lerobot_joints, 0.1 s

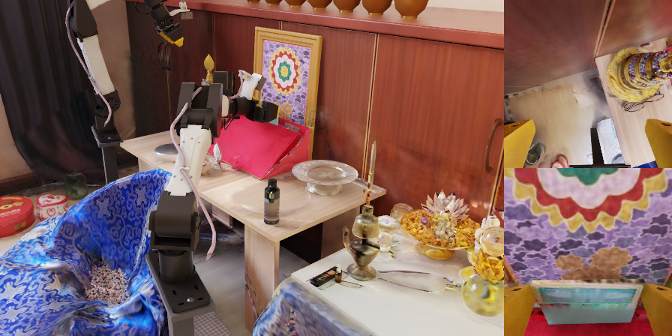R joints 61 154 132 9 46 11, 442 83 152, 96 25 -16, 24 -97 -3, 87. L joints 12 78 97 -84 7 11, 279 502 300, 45 -3 -89, -1 -100 3, 94. Camera -177 -1232 560, 37 85 -39, 92 -40 0
{"right_j1.pos": 60.8, "right_j2.pos": 154.3, "right_j3.pos": 132.5, "right_j4.pos": 9.1, "right_j5.pos": 45.7, "right_j6.pos": 10.9, "right_grip.pos": 92, "left_j1.pos": 11.9, "left_j2.pos": 78.0, "left_j3.pos": 97.5, "left_j4.pos": -83.8, "left_j5.pos": 7.3, "left_j6.pos": 10.5, "left_grip.pos": 100}

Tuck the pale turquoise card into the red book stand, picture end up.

{"right_j1.pos": 59.8, "right_j2.pos": 156.6, "right_j3.pos": 131.2, "right_j4.pos": 10.2, "right_j5.pos": 44.8, "right_j6.pos": 10.9, "right_grip.pos": 80, "left_j1.pos": 11.9, "left_j2.pos": 78.0, "left_j3.pos": 97.5, "left_j4.pos": -83.8, "left_j5.pos": 7.3, "left_j6.pos": 10.5, "left_grip.pos": 100}
